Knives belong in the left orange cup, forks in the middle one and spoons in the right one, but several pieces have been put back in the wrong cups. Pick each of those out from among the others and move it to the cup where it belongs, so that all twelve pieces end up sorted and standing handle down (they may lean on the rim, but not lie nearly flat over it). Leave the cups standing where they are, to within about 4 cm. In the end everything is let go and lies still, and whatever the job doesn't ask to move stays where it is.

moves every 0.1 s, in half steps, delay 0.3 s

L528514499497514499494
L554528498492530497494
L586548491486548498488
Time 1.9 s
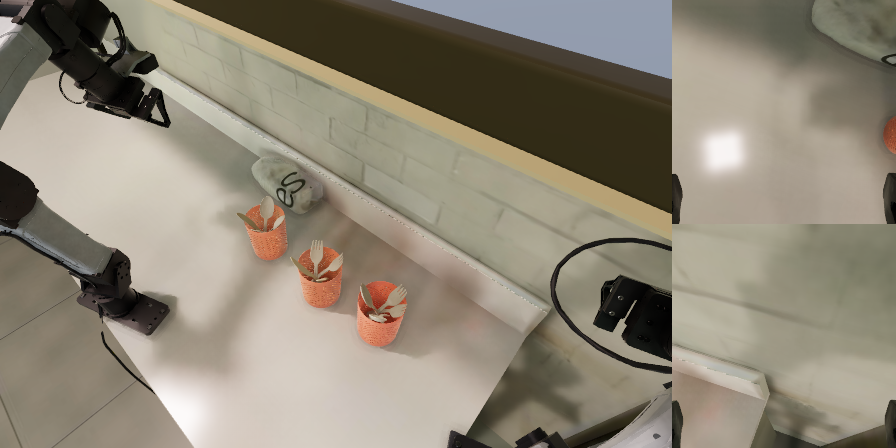C548 R595603305536558573590500456098 L401602415520590538592496461098

L605560485483562496491
L615564478481568495486
L613562474482570495490
L613558474482570495486
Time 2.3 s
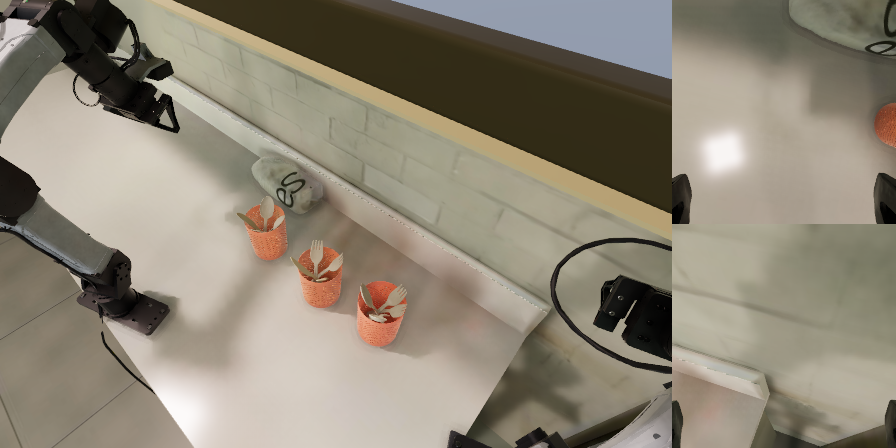C548 R595603305536558573590500456098 L411608414525592529583494445085

L612560471482570493491
L610562467482572493486
L609562465482572493490
L610564462481572491485
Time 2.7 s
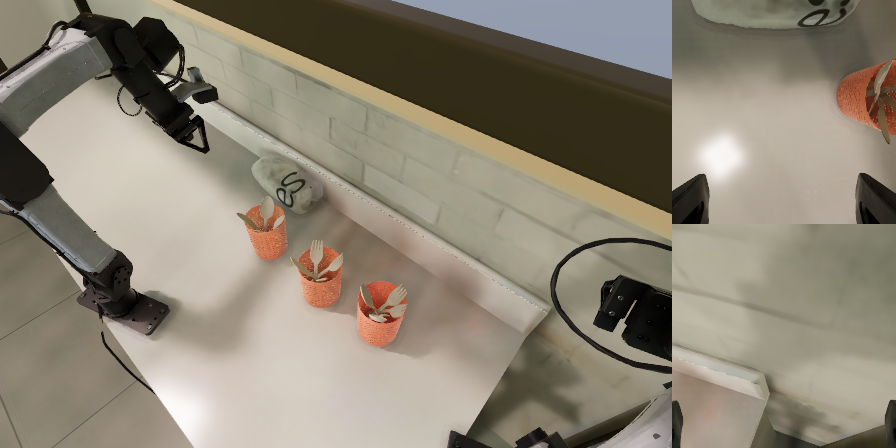C548 R595603305536558573590500456098 L429618412532594509560487421068

L610562462481572491490
L596548469484560489490
L580534473487550490495
L549512478492532491500
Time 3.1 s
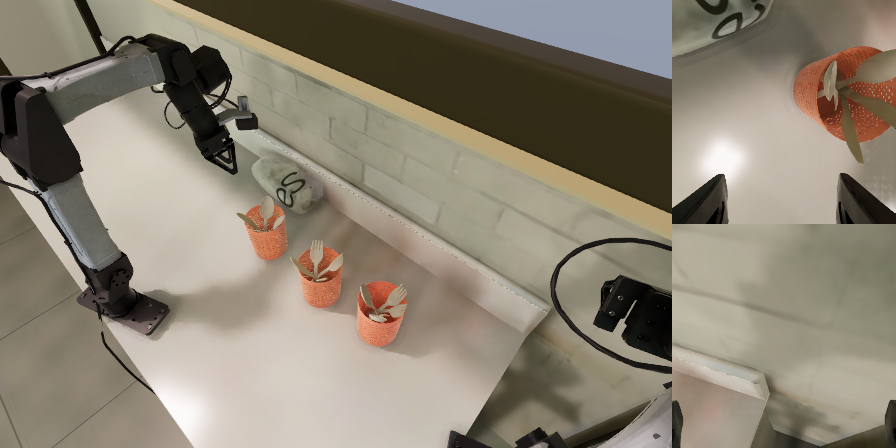C548 R595603305536558573590500456098 L446631407531594487529478407049

L526498484494520492500
L511492484493510494500
L507490486493506494500
L507490486493506494500
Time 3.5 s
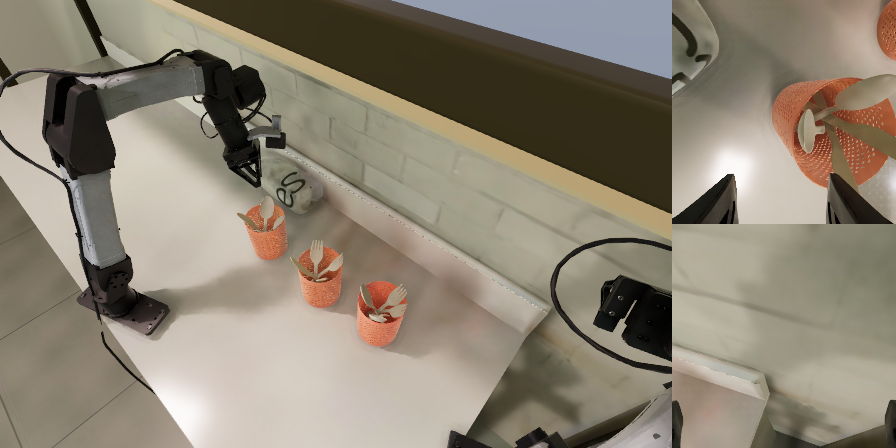C548 R595603305536558573590500456098 L456637406529593479510475404045

L504492485491504495500
L503494488492504497500
L501498488493502499500
L499500494
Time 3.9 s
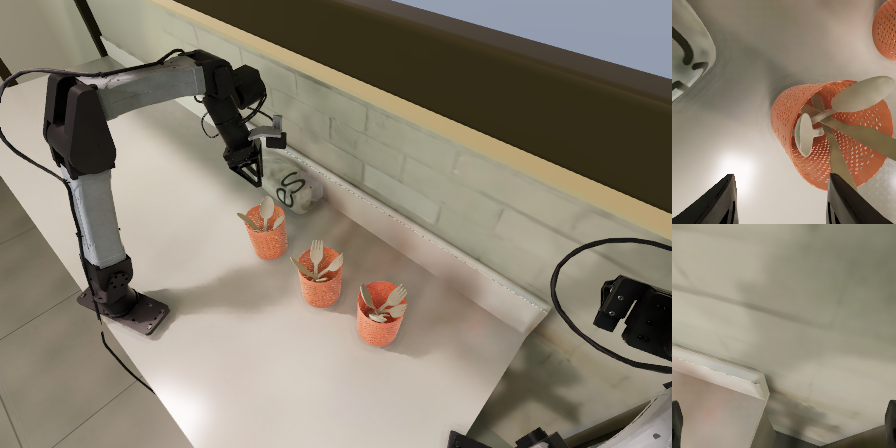C548 R595603305536558573590500456098 L456636406531593478508474404045

L498502496
hold
hold
hold
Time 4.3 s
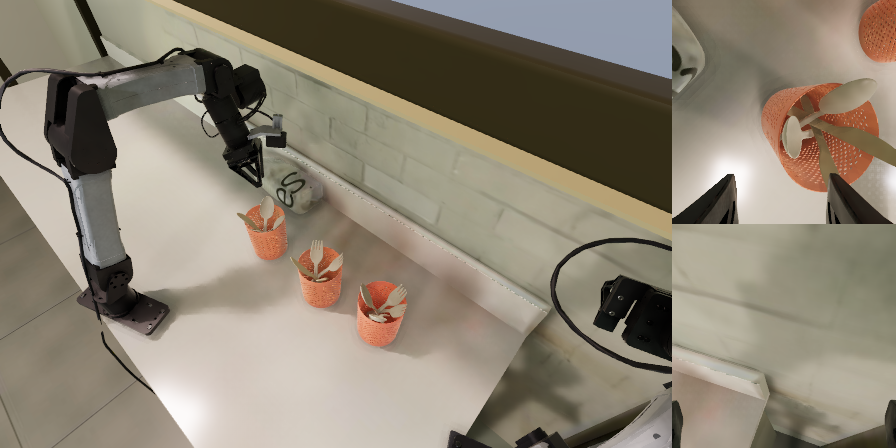C548 R595603305536558573590500456098 L457636404531592475507471404045

hold
L506514499503496503500
L513528499504494505500
L515536495504494505500
L514540492506494504500
L508544492506494504500
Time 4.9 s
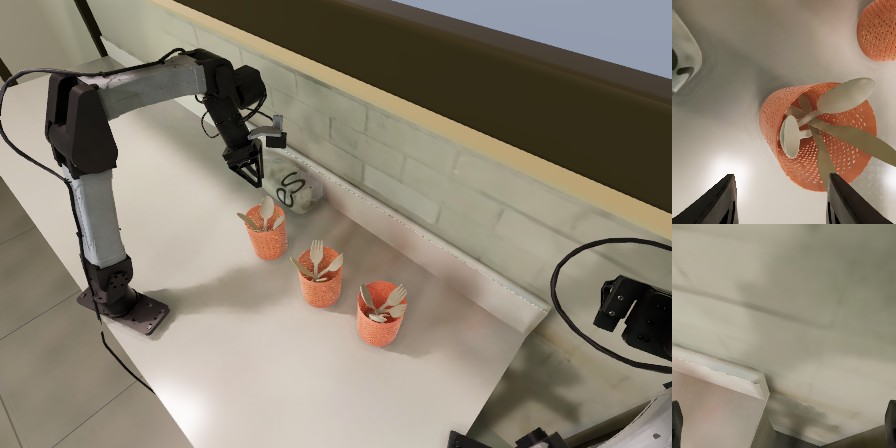C548 R595603305536558573590500456098 L457636404532591475506472404045

L504546494506494504500
L500538496507494501500
L499528498507494501500
L501512502506494499500
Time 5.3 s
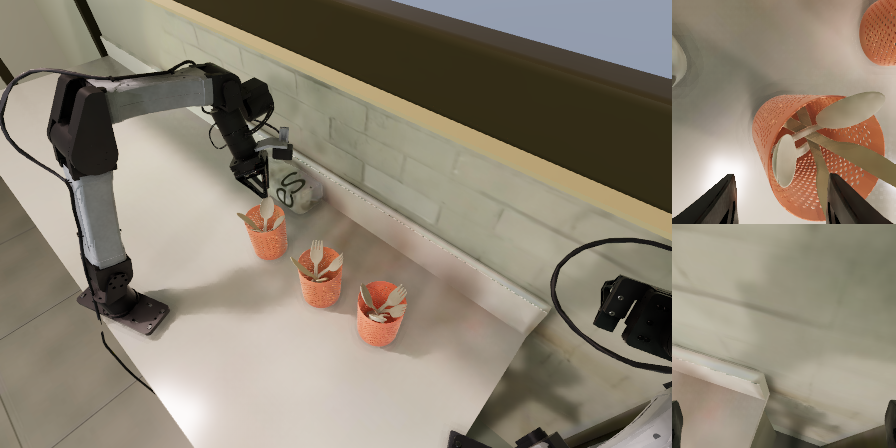C548 R595603305536558573590500456098 L459643401530592473507470405045

L506500504505496498500
L504496505505496498500
L503496501505496498500
L501496502
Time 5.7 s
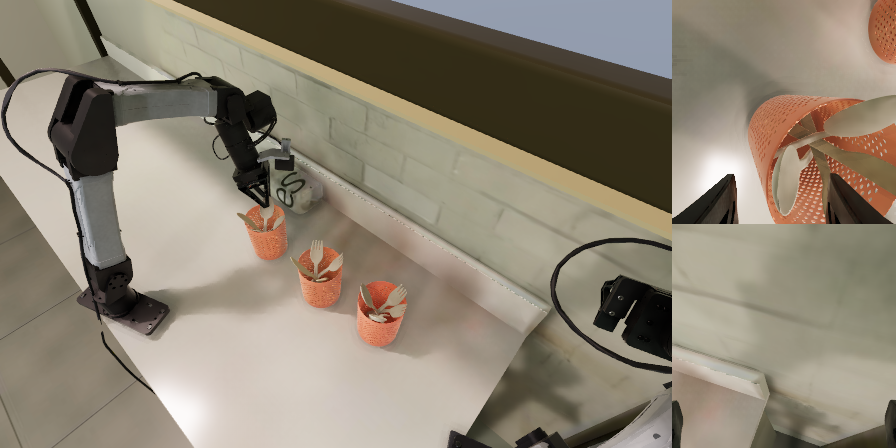C548 R595603305536558573590500456098 L460647400530592473508470405045

L500496500
L499496498
L498496496
L498494496
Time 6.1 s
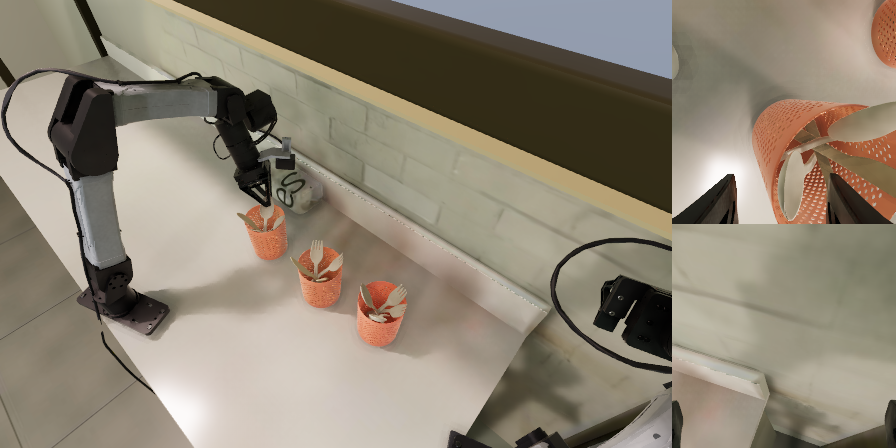C548 R595603305536558573590500456098 L460647401531592474508470405045

L497492499
L499492503
L497498503
L497502503
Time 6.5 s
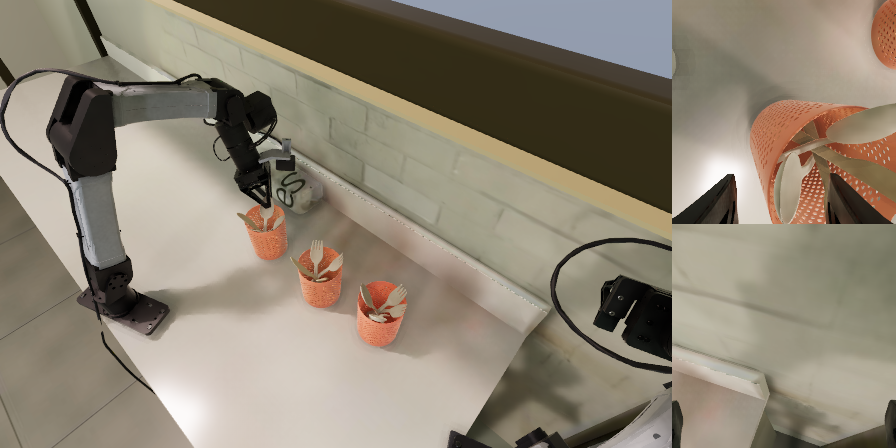C548 R595603305536558573590500456098 L460647400531592475509471405045

L496504502
hold
hold
hold
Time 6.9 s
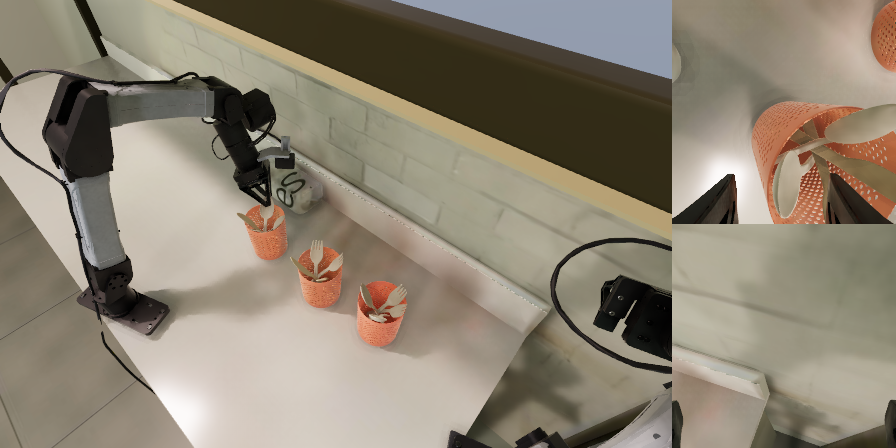C548 R595603305536558573590500456098 L460647401532592476509472405045

hold
L500500500498500501460
L500500500498500501460
L500500500498500501476
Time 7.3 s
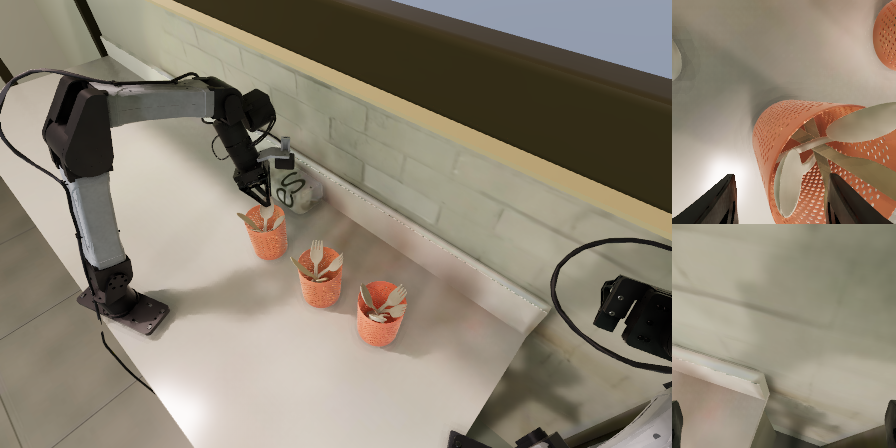C548 R595603305536558573590500456098 L460647401531592476510472405045

L500500500498500501495
L500500500498500501495
L500500500498500501495
L494480501505500502495
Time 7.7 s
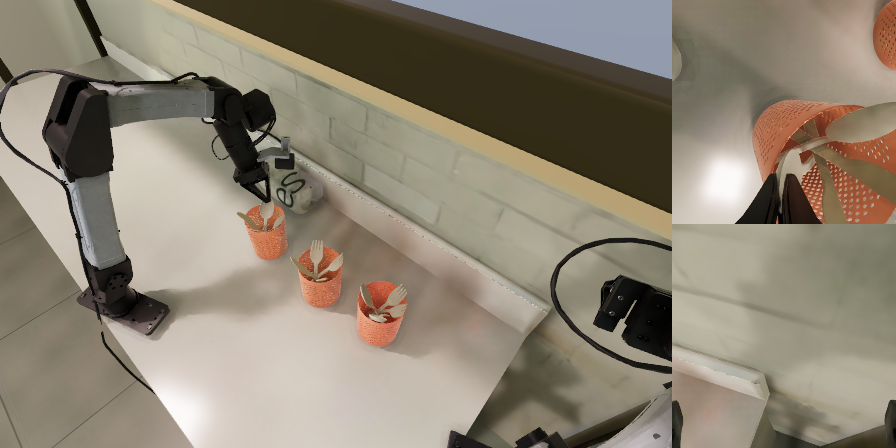C548 R595603305536558573590500456098 L460647401531592476510472405005

L487460501512500503495
L489434509516500502495
L494410516522500499495
L501398522524500496495
L500400520523500497495
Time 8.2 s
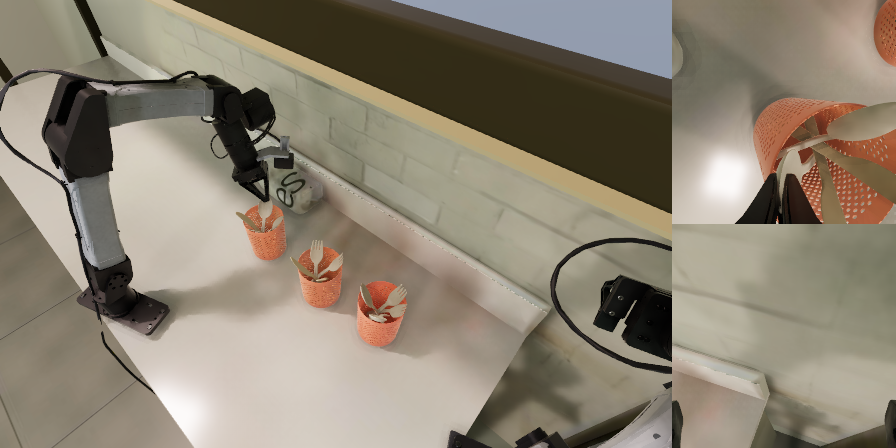C548 R595603305536558573590500456098 L458644401529593478510474404005

L494394511529500496495
L493384503537500495495
L492368491544500491495
L495354483549498487495
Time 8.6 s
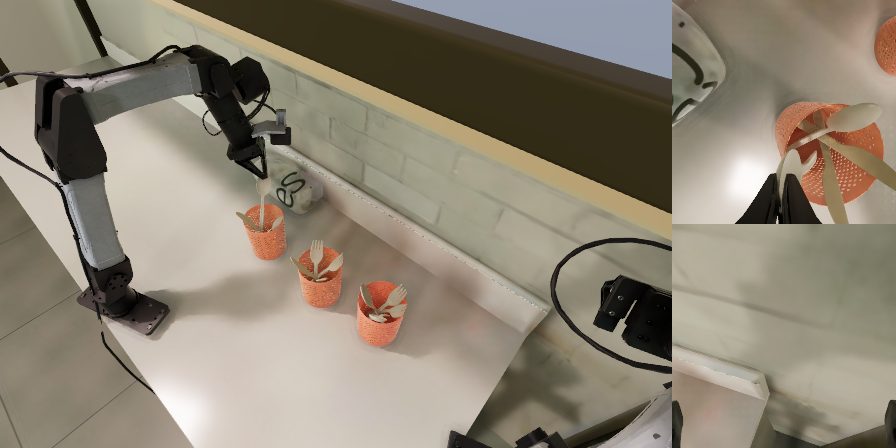C548 R595603305536558573590500456098 L460628405533594490510486401005

L517364460540498482495
L537382440531498480495
L568414416519498479495
L587434405513498479495
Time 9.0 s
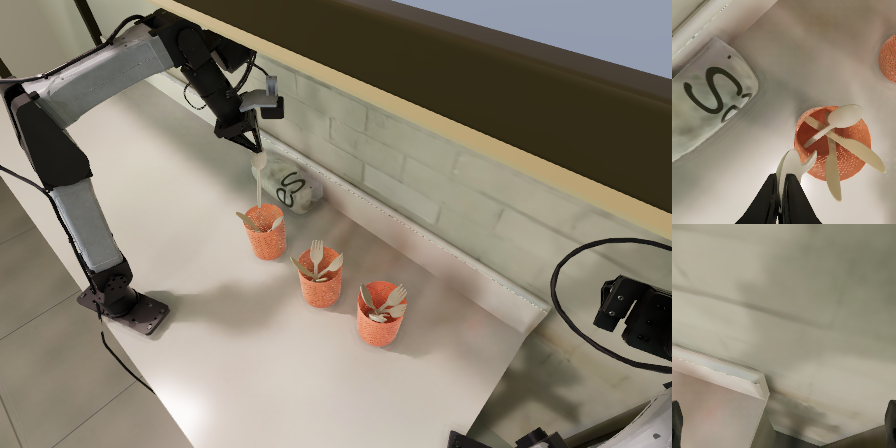C548 R595603305536558573590500456098 L460606401539591510507508401005

L597450394512496477495
L603454391514494472495
L607474392514490472495
L610484393514488472495
